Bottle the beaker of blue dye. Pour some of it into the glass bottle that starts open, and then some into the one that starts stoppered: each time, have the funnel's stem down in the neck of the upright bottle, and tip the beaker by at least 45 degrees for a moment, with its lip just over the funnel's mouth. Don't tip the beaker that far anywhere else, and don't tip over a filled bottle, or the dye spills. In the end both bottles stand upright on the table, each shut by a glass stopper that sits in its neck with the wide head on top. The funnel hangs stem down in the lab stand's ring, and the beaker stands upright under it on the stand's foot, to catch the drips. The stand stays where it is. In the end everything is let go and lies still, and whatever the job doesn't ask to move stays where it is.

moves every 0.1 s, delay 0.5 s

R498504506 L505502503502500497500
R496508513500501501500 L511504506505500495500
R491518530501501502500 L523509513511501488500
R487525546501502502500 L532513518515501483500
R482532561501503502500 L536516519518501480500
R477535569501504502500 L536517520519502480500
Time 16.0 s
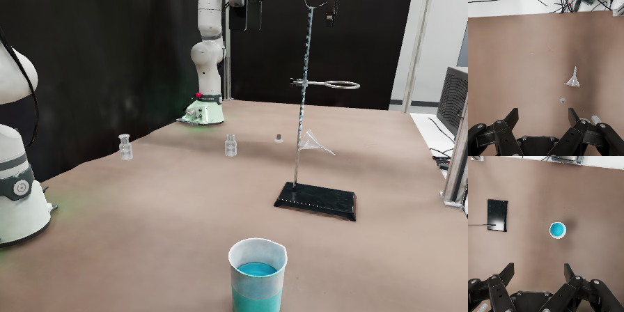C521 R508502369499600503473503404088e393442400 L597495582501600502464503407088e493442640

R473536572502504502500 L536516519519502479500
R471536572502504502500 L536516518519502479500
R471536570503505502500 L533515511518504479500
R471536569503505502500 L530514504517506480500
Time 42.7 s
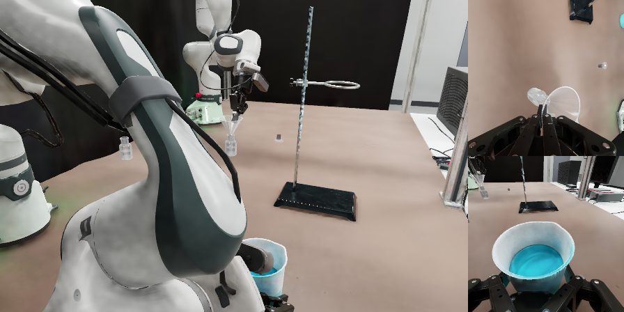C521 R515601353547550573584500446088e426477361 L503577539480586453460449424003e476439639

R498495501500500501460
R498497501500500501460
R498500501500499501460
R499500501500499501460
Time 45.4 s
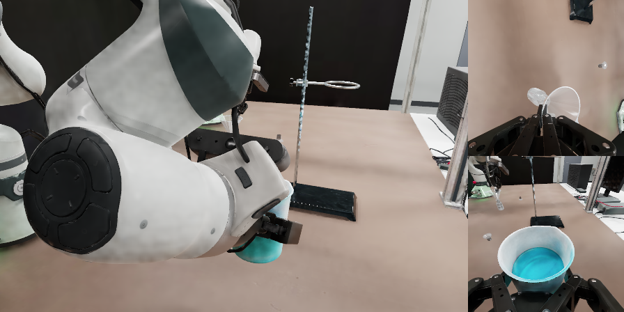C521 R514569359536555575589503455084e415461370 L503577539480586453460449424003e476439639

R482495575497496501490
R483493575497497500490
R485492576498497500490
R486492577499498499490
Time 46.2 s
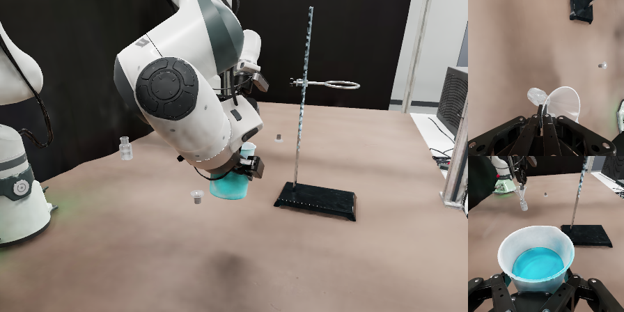C521 R501570406517563576596508472084e407448390 L503577539480586453460449424003e476439639

R488492576499498500490
R488492576500498500490
R489492577500498500490
R488493577500498500490
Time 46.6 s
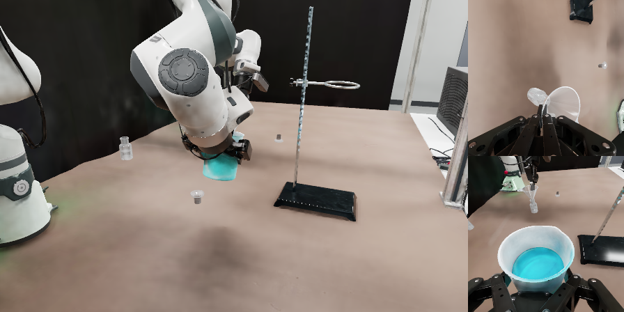C521 R495571429509566575597510479084e403445398 L503577539480586453460449424003e476439639

R489493577500498500490
R489494577500498500490
R490494577501498500490
R493494572502498501490
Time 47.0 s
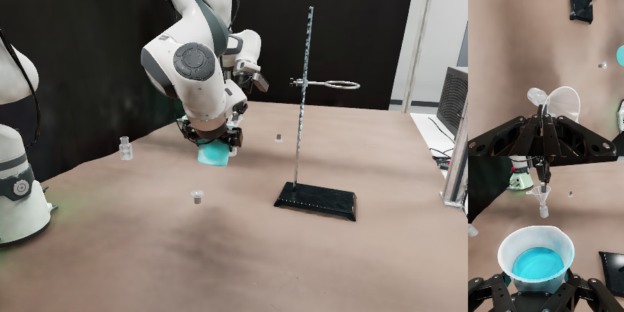C521 R489571452502568573598512486084e401444404 L503577539480586453460449424003e476439639

R497495568502499501490
R503496557503500501490
R506498549504500501490
R508499538504501501490
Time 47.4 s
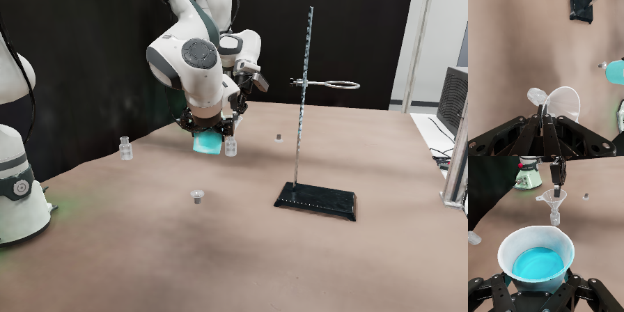C521 R483572474496571570599513492084e400444410 L503577539480586453460449424003e476439639

R510499530504501501490
R511498522504502501490
R511497516504502500490
R511497513503502500490
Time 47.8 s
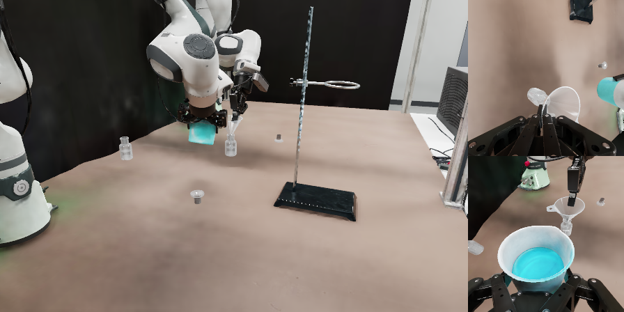C521 R477571492492573568599514496084e401445414 L503577539480586453460449424003e476439639

R510497511503502500490
R510496511503502500490
R509496511503502500490
R508497511503502500490
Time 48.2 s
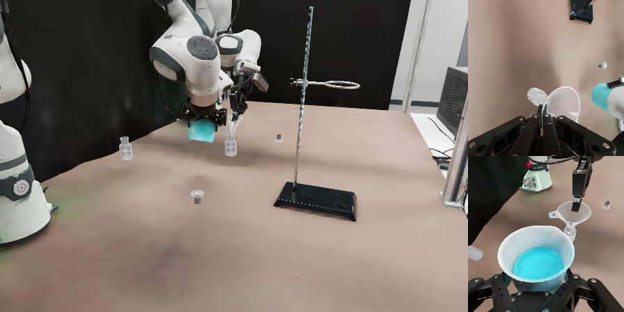C521 R477572498490573568599515498084e404446415 L503577539480586453460449424003e476439639

R506498508503502500490
R504499505
R502500502
hold
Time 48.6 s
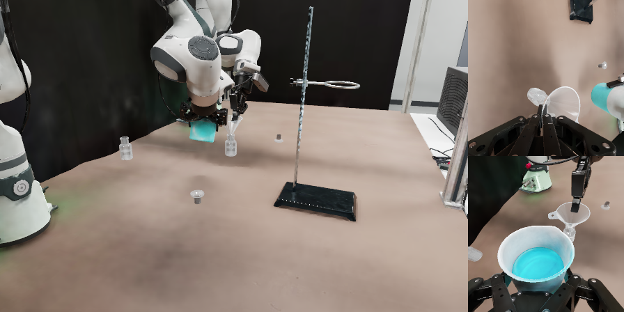C521 R478571499491572568599515497084e404446415 L503577539480586453460449424003e476439639

hold
hold
R499499498
R499499498
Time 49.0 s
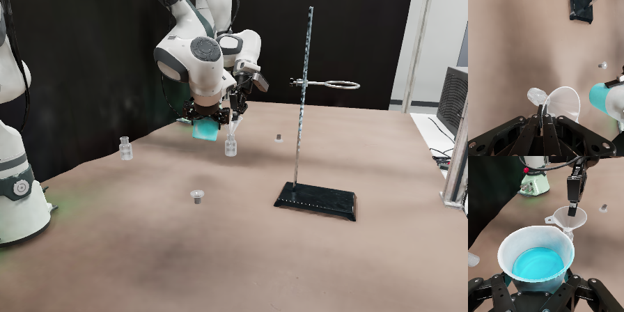C521 R479571501491571570599516496084e406447415 L503577539480586453460449424003e476439639

R499500498
R499500498
R499500499
R498499499
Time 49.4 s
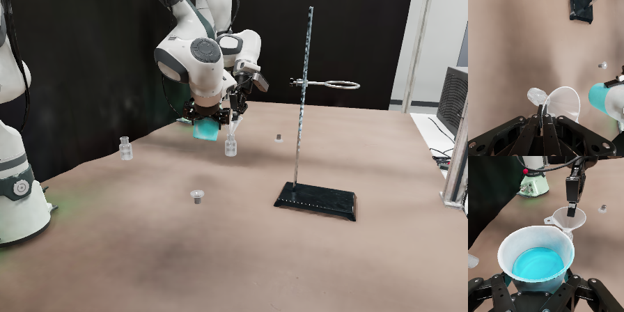C521 R480571501492571570599516496084e406447415 L503577539480586453460449424003e476439639

R498499499
R501499504497500502490
R503498509495500503490
R509497521489500506490
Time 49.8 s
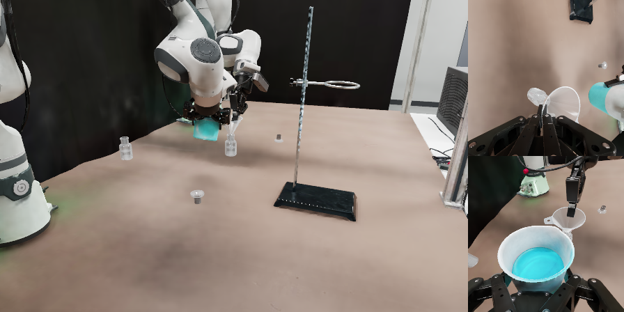C521 R480571501492571570599515496084e406447415 L503577539480586453460449424003e476439639

R515496530484499509490
R519497533481499510490
R522501533481500511490
R519504523481500512490
R517505514481501513490
R515504507480501513490
R514501503480501513490
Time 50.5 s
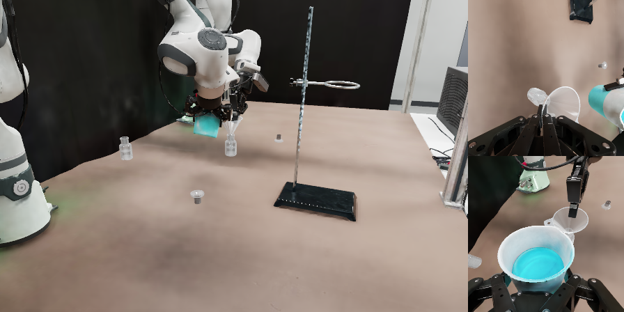C521 R481569507487578561598520495084e408448418 L503577539480586453460449424003e476439639

R513499502479501512490
R512498501478501512490
R512499499478501511490
R513500499479501510490
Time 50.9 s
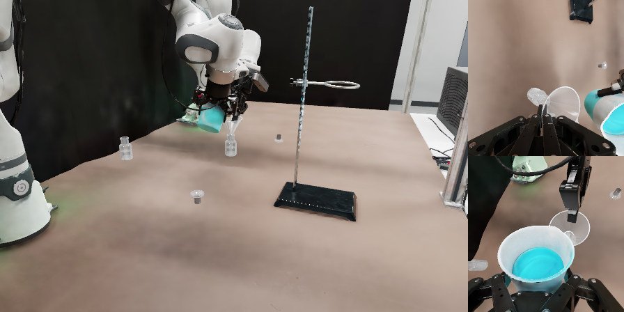C521 R483568514479585548595529491084e413451422 L503577539480586453460449424003e476439639

R514503497483501508490
R514505496486501505490
R514507493489501503490
R513507492491501501490
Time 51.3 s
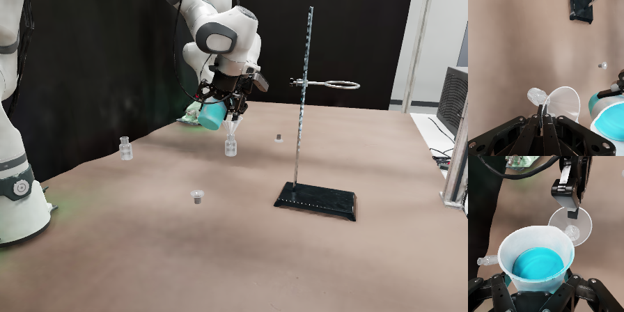C521 R483565515467589532591539485084e418456426 L503577539480586453460449424003e476439639

R511506491493501500490
R510506490493502499490
R509506490494502499490
R509506490494501499490
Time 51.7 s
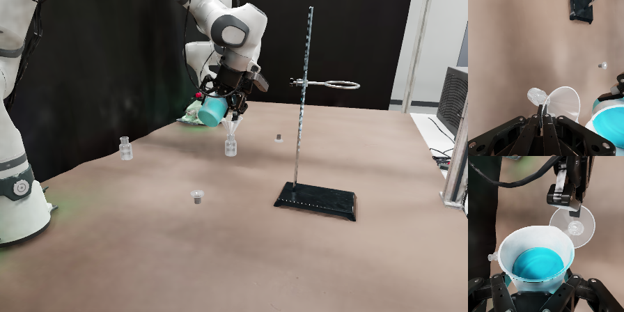C521 R484563517459589520587545480084e424462431 L503577539480586453460449424003e476439639

R508505492495501499490
R506504495497500499490
R504504497501500498490
R501504499505500497490
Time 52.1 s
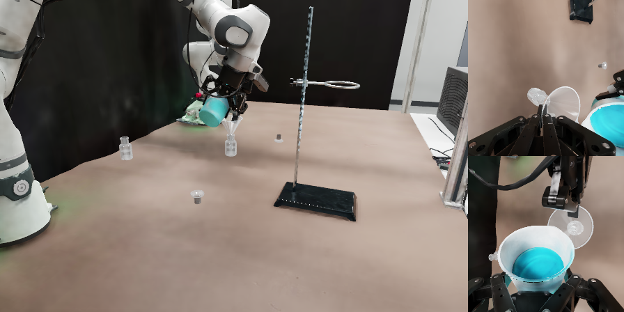C521 R485564517458589519587545479084e425463432 L503577539480586453460449424003e476439639

R500506499512500493490
R497508498518500490490
R491507495522499489490
R485504491523500488490
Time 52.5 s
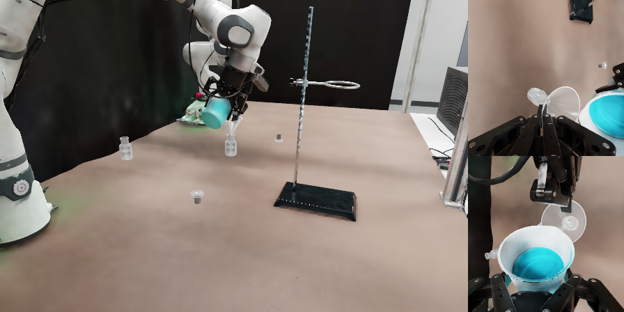C521 R486565515459590515587543477084e426464432 L503577539480586453460449424003e476439639

R483501487523500487490 L500499498
R482501485523501486490 L500498497
R479500479522501486490 L498494501500500501497
R477499472521501486490 L496490504
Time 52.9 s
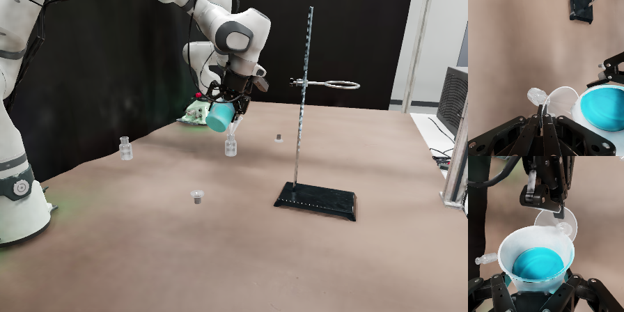C521 R490568517465591524590540480084e425463430 L503577539480586453460449424003e476439639

R473498461520501485490 L496483504
R470498453520502484490 L496478505
R463498444516498486490 L496471506
R457500437511495488490 L496466507
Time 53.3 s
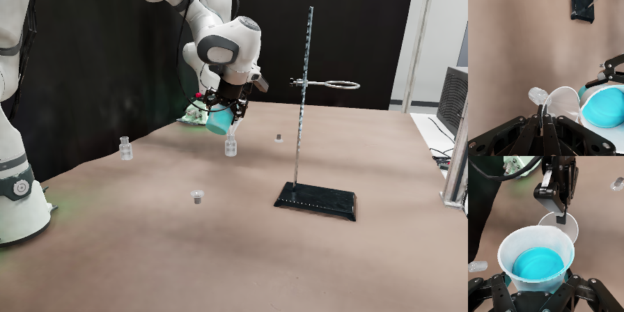C521 R489571517475586545594533490084e421457424 L503577539480586453460449424003e476439640

R448499433505488491490 L496463508
R440497432502482494490 L496461508
R436496432501479496490 L496460507500503502497
R434498430499477496490 L496460506500506501497
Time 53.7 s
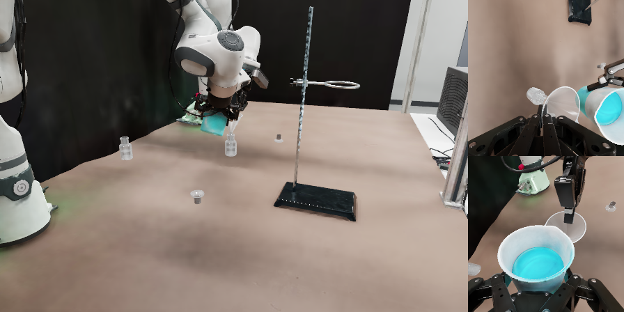C521 R484571511483574565597524498084e415452418 L503573538481586453460450423003e474439643

R434500428498476496490 L487460502500512501497
R435501429498476496490 L478460496500517501497
R439502435498478496490 L459471490500520501497
R443502441499480496490 L445484485500521501497
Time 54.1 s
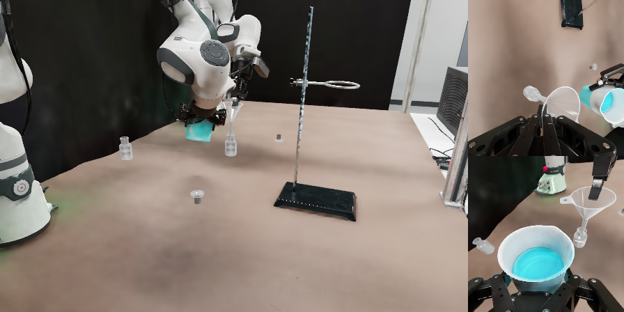C521 R471571496477569569597518515084e406446413 L503562538481586453460450424003e471439653

R451501450499483496490 L432495483500523501497
R457501457499486497490 L424501483500525500497
R467501467499490497490 L421502482500526501497
R474501474499493497490 L421503480500526502497
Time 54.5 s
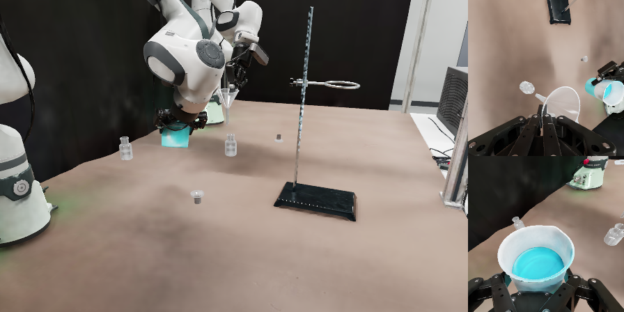C521 R455570478460568561590517540084e397443411 L499550539475586456451449429003e467439661

R481501481500496497490 L421503478500526503497
R485501485500498497490 L420504476500526504497
R488501486500499497490 L419505475500526504497
R489501487500500497490 L417505474500526505497
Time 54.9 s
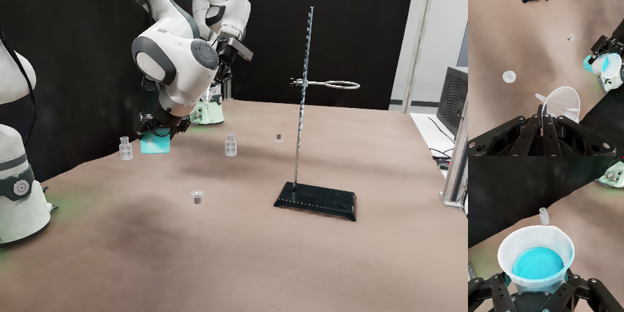C521 R443571466450569552581517556084e392442411 L479547536468587462436451441003e466440662

R489501487 L417505474500526505497
R489501487 L416505474501526505497
R490500489 L420505474501525505497
R493499492 L424505475501524505497
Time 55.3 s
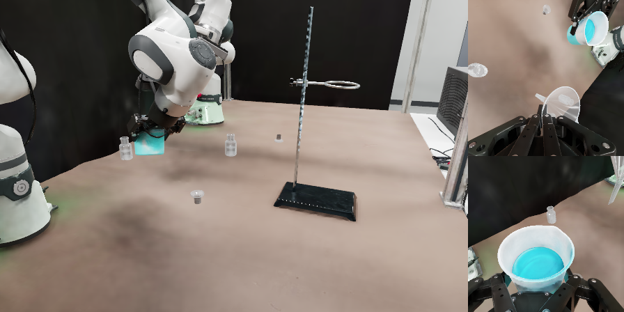C521 R440571463448569550579516560084e390441411 L456547532461588472423452458003e466439658

R496498497 L437510478501522504497
L447514481501520503497
R501499503 L465523485501514502497
R502500504 L477530488502509502497
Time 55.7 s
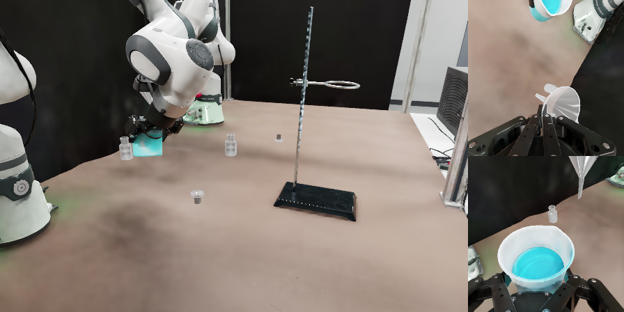C521 R439571461448569550578516560084e389441411 L432547528455588482415452478003e466439648

R502501505 L488530490501506502497
R502501505 L494526491500504502497
R502501505 L496518492500503502497
R502501505 L495511492499503502497
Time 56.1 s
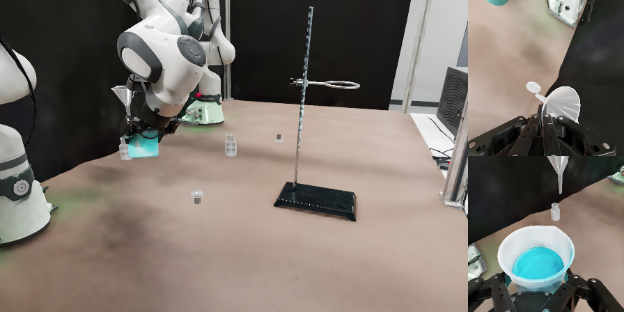C521 R437571459450571549579514560084e384440412 L412548523451587492413451495003e466440636

R502501505 L495506493499502502497
R502501504 L495505493499502502497
R501501504 L495505493499502502497
R501501503 L495505493499502502497
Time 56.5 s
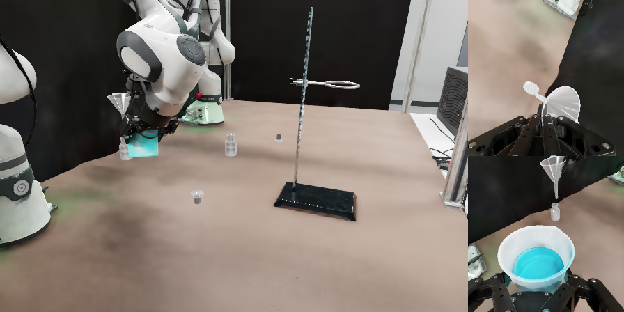C521 R437571459450571549579514560084e384440412 L410555523451587495413450496003e466441630

R502501502 L495505494
R502500502 L495504495
R502500501 L497503496
L498501498
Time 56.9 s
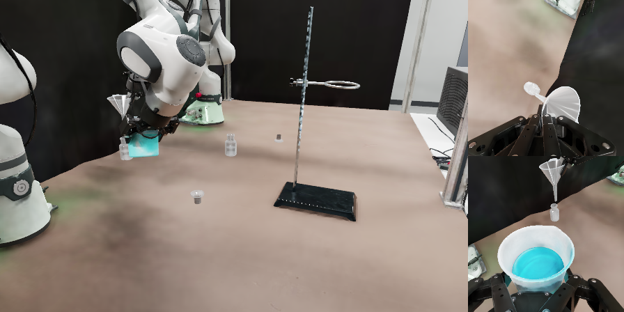C521 R437571459450571550579514559084e384440412 L411555523451587495413450497003e466442629

hold
L500497501
L500497501
L500497502
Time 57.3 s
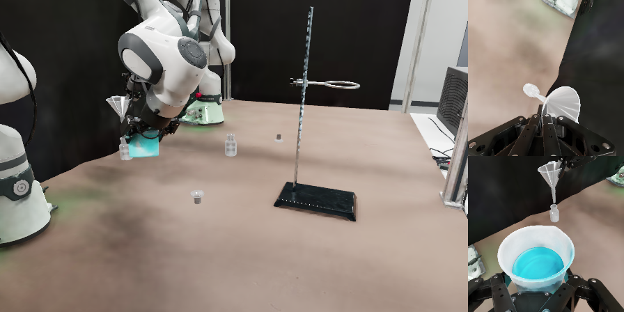C521 R437571460449570550579514560084e385441412 L410557521450587495413450499003e466442627

L501498502
L501498502
L501498502
L501498502
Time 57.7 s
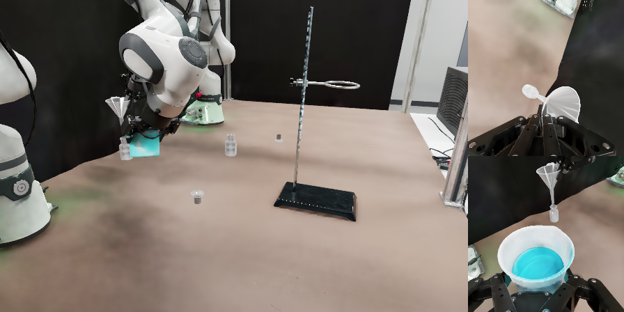C521 R437571460449570550579514560084e386441412 L409557521449586495414449499003e466443626

L501498502
L501501502
L501504502
L502508502
L502512501
L502517501
L501521501
L500529500
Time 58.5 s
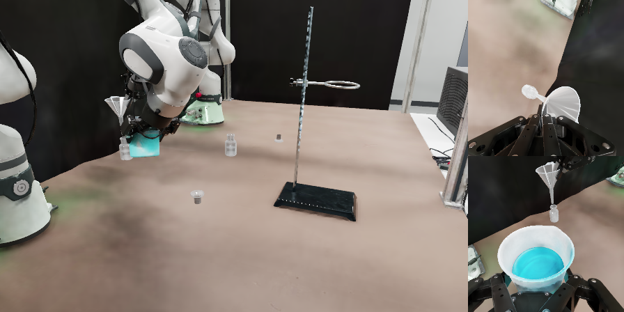C521 R437571460449570550579514560084e386441412 L409557520449586495414449499003e466443626

L499535499
L498540499
L498543499
L497542499
L496540499
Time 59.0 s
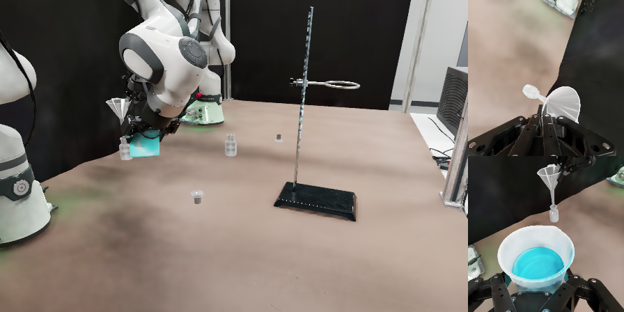C521 R437571460449570550579514560084e386441412 L410559521449586494414449499003e466443625

L496531499
L496524499
L496515499
L495509498
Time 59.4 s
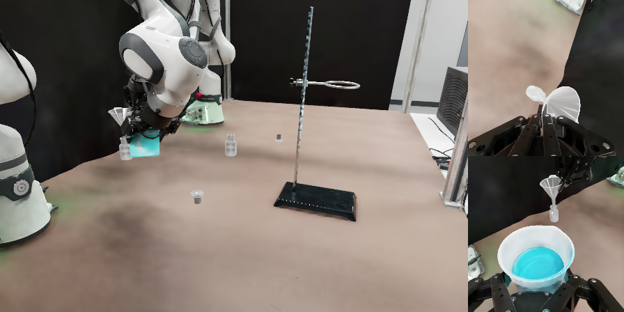C521 R437571460449570550579514560084e386441412 L410568521449586494414449499003e466445620

L495505498
L495505498
L495505498
L495505498
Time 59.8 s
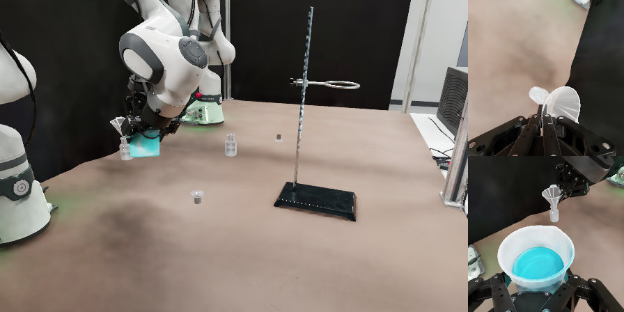C521 R437571460449570550579514560084e386441412 L411577521450586495414449498003e467447615

L496505498
L497504498
L499503498
L500501498
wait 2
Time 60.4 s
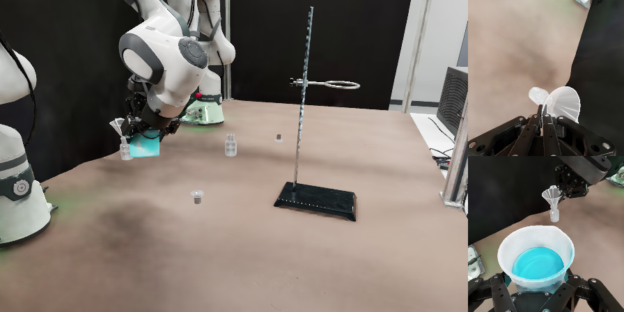C521 R437571460449570550579514560084e386441412 L410578521450586495414449499003e467448614

hold
hold
hold
L501500501501501500531
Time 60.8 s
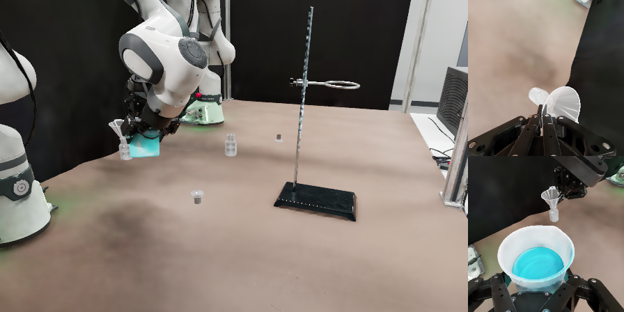C521 R437571460449570550579514560084e386441412 L409578521449586495414449499003e467448613

L501500501501501500531
L501500501501501500530
L500499501501501500516
hold
